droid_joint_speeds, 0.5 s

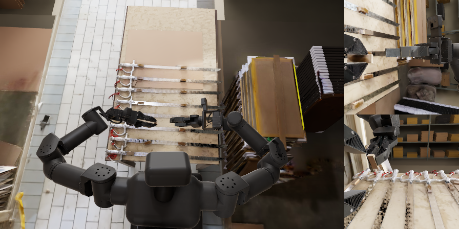R joints -49 -57 65 -101 -141 48 -5, 364 -10 169, -1 92 -39, 2 -39 -92, 66. L joints -46 70 -71 -108 45 -8 -49, 353 97 168, -4 -93 -38, -100 6 -4, 15. Camera 39 -21 1313, 31 2 -95, 8 -100 1

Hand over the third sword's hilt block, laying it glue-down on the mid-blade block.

[0.31, 0.15, -0.13, 0.17, 0.36, 0.01, 0.93, 0.39, 0.31, -0.29, 0.00, 0.33, 0.34, -0.65, -0.04, 0.91]
